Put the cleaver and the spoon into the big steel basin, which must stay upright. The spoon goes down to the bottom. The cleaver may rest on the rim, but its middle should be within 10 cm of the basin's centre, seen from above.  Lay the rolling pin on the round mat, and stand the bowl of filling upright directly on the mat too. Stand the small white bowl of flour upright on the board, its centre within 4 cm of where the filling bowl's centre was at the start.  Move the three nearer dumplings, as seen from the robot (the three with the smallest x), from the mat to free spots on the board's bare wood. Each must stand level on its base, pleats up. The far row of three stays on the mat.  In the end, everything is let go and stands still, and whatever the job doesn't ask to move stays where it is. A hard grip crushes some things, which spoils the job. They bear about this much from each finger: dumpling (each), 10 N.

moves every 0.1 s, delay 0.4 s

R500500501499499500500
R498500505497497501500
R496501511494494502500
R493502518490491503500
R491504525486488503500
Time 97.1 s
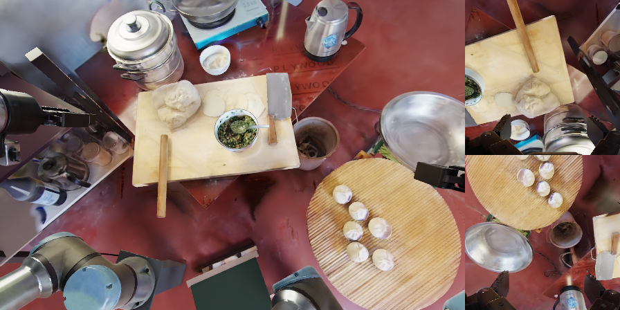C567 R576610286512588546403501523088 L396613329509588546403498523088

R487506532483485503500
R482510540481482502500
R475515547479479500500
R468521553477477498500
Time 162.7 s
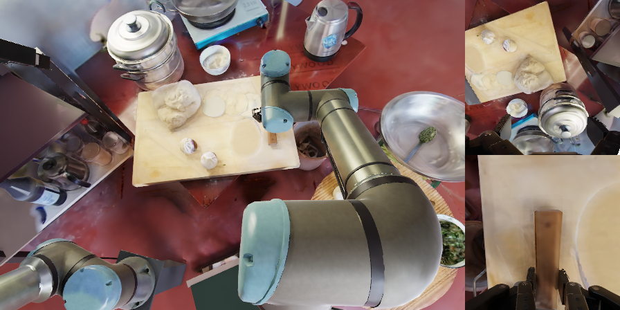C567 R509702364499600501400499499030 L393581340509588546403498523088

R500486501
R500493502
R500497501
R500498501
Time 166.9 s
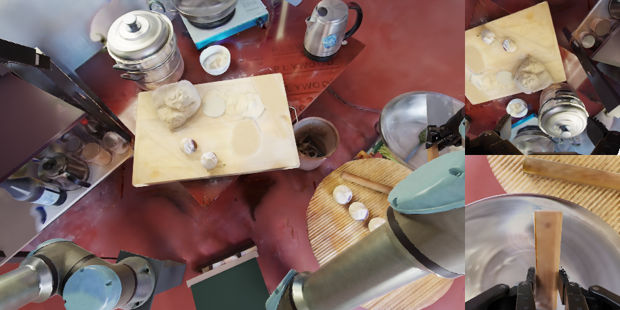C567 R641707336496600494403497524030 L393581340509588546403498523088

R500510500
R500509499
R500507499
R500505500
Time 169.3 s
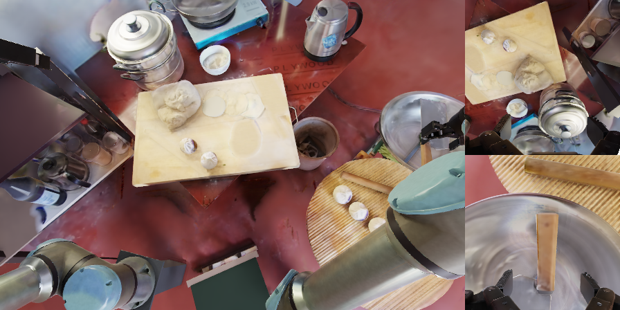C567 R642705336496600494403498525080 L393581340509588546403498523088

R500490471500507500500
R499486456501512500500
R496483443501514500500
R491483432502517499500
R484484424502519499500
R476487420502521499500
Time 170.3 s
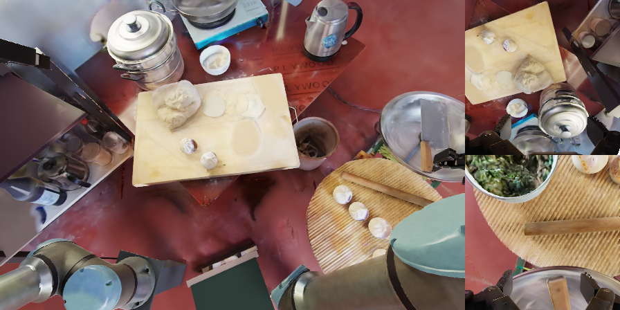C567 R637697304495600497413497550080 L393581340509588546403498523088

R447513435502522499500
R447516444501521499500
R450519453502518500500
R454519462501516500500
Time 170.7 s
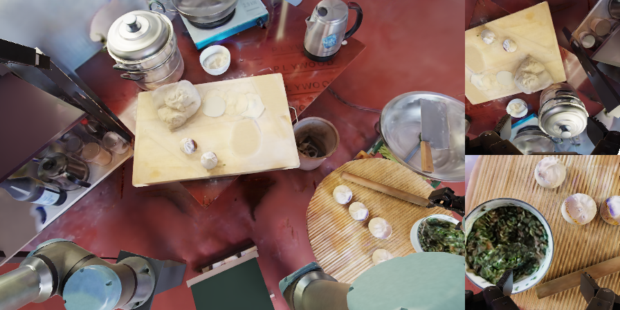C567 R622696275496600500431497572080 L393581340509588546403498523088

R461519472501513500500
R471515481501510499500
R483510488501506499500
R493504495
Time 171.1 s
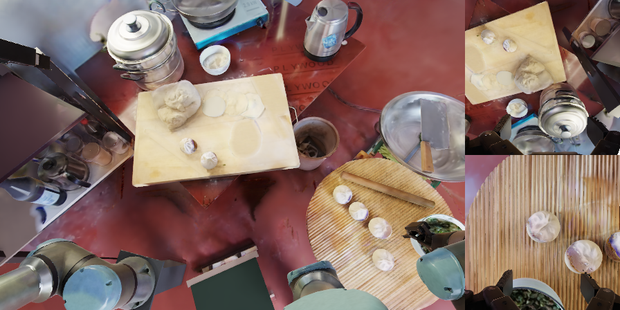C567 R600703253497600503453495588080 L393581340509588546403498523088

hold
hold
hold
hold
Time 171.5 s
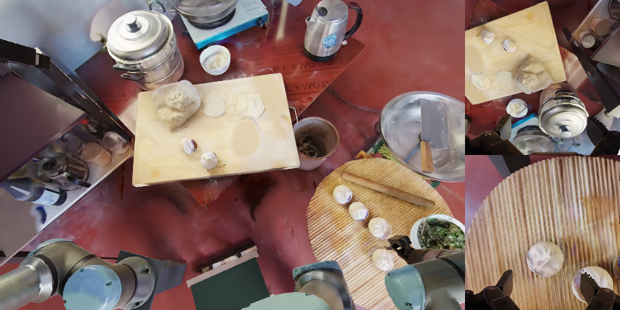C567 R593707248498600504461495592080 L393581340509588546403498523088

R500505500
R500511500
R499516501
R498516501
R498515501
R498515500
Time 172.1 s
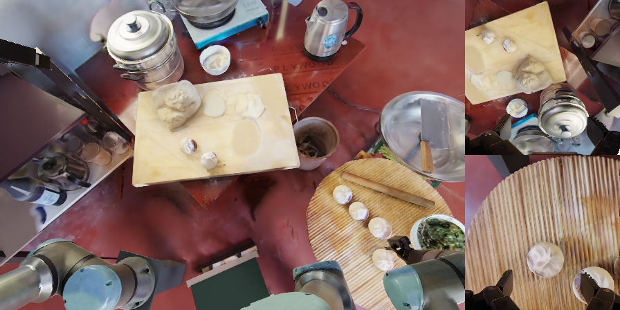C567 R593708248498600505462495592080 L393581340509588546403498523088

R499515500
R499516501
R499516501
R499516501
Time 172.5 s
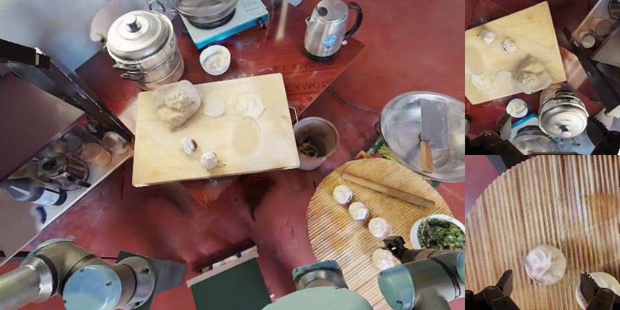C567 R592715248498600505462495592080 L393581340509588546403498523088

R499515500
R499515500
R499515500
R499516501
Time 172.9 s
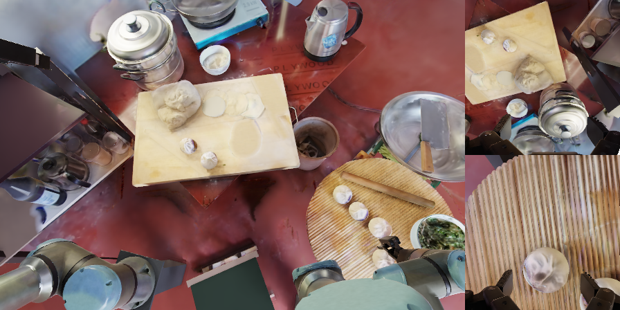C567 R592720248498600505462495592080 L393581340509588546403498523088

R499513501
R499511501
R499507500
R499506500
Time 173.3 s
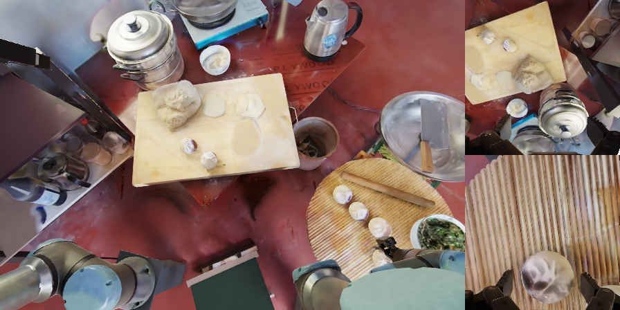C567 R592725248498600505462495592080 L393581340509588546403498523088

R499503500500500500480
R500502500500500500480
R500501500500500500482
hold
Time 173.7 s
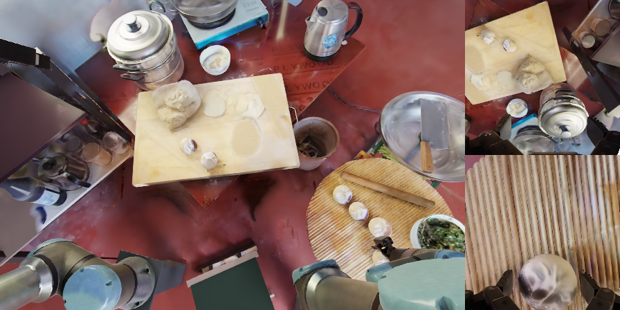C567 R592729249498600505462495592080 L393581340509588546403498523088

hold
hold
R499497500
R499495500
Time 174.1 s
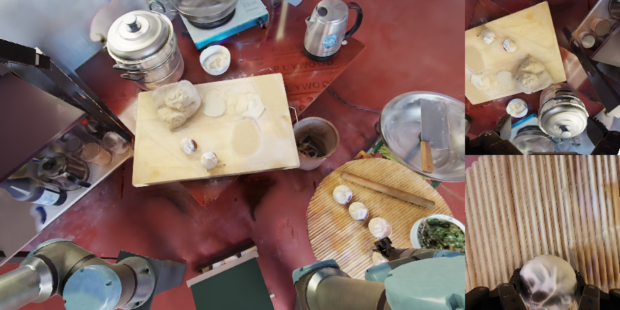C567 R592729249498600505462495592060 L393581340509588546403498523088

R500489500
R501486500
R502483500
R501484500
R501483500
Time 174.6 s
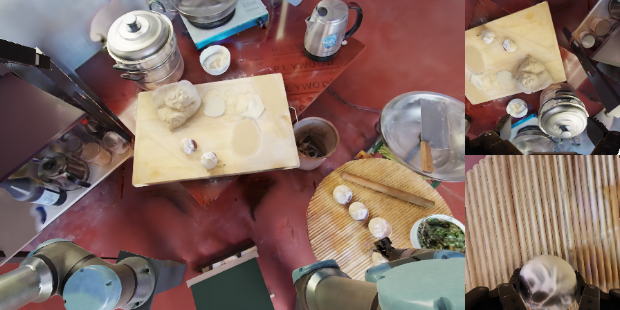C567 R591728249498600504462495592060 L393581340509588546403498523088

R501483500
R501483501
R501484501
R501483500
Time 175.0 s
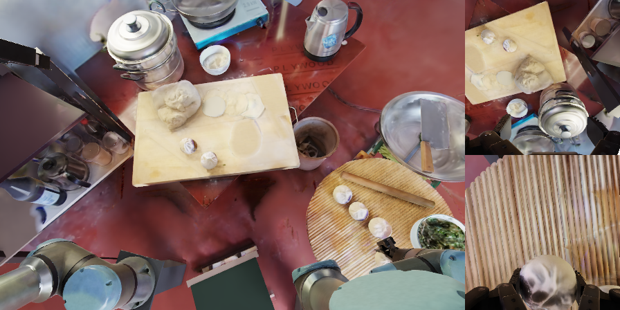C567 R591723249498600504462495592060 L393581340509588546403498523088

R501483500
R501489500
R501495500
hold
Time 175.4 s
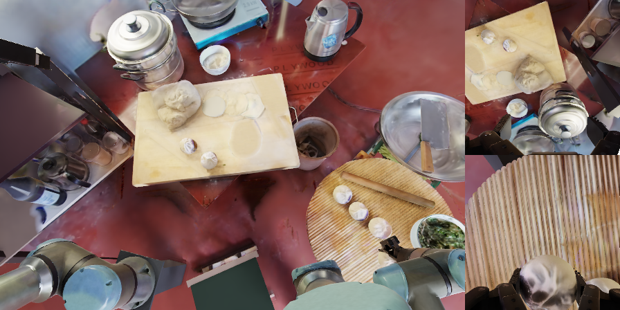C567 R591717249498600504462495592060 L393581340509588546403498523088

hold
R501499503500499500500
R502496511500495500500
R502493523500490500500
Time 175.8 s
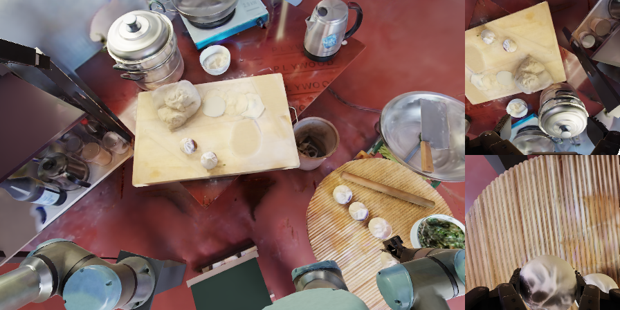C567 R591713249498600505461495592060 L393581340509588546403498523088

R500489536500485500500
R496487548500481500500
R491485560500477500500
R483484571500473500500
R472484579500471500500
R459484584501469500500
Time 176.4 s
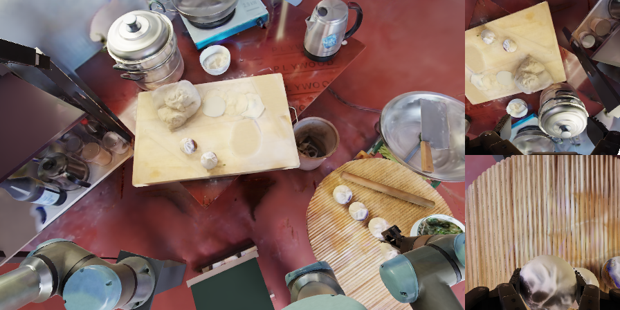C567 R592711258498600504449495586060 L393581340509588546403498523088

R446485586501468500500
R433486585501468500500
R421488581500469500500
R412490572501470500500
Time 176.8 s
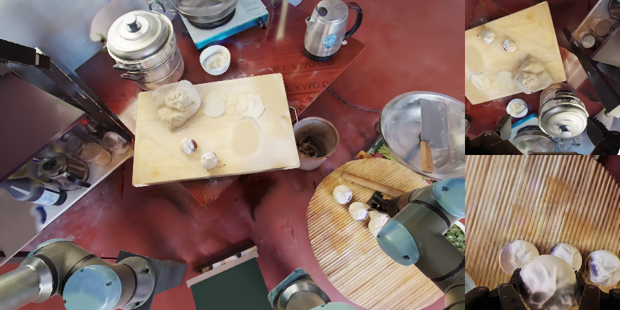C567 R585705284496600503423495564060 L393581340509588546403498523088

R407492562501471500500
R408494549501474500500
R414495538500478500500
R425497527500482500500
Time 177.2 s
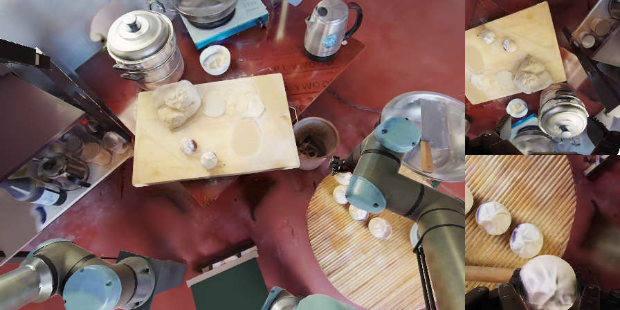C567 R560700315495600503404495529060 L393581340509588546403498523088

R442498518500486500500
R463499510500491500500
R484499504500496500500
R496500501
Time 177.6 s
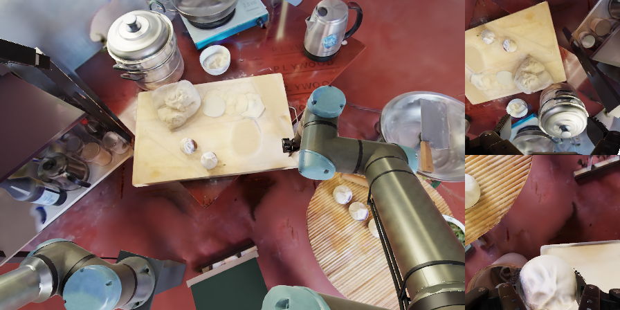C567 R527697333495600502400495497060 L393581340509588546403498523088

hold
hold
hold
R500506500
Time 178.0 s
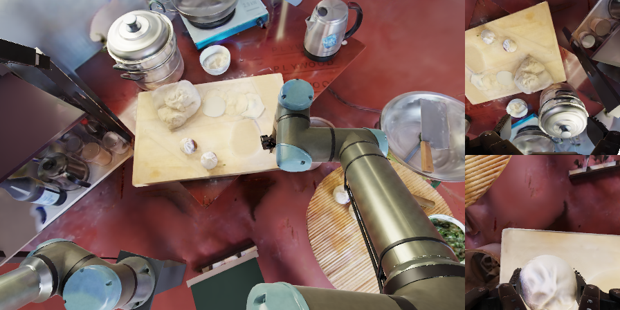C567 R515697336494600502401495487060 L393581340509588546403498523088

R500511500
R500516500
R500515500
R500513499
R500510499
R500507500
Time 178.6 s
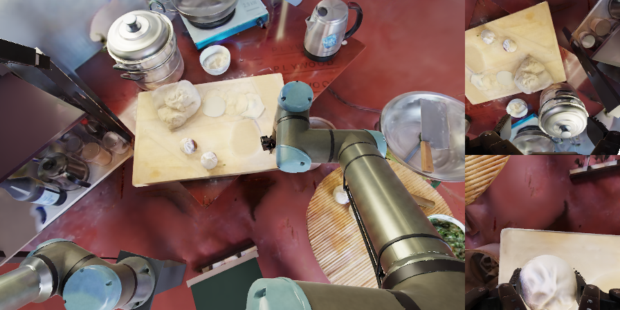C567 R515699337494600502401495486060 L393581340509588546403498523088

R500506500
R500503500500500500519
R500502499500500500519
R500501500500500500517
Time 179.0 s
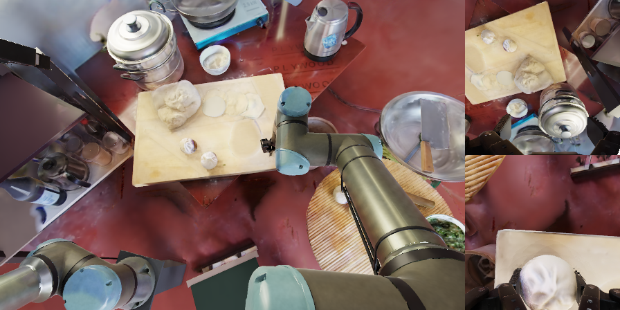C567 R515703336494600502401495486060 L393581340509588546403498523088

R500501500500500500505
R500498500
R500495500
R501489500
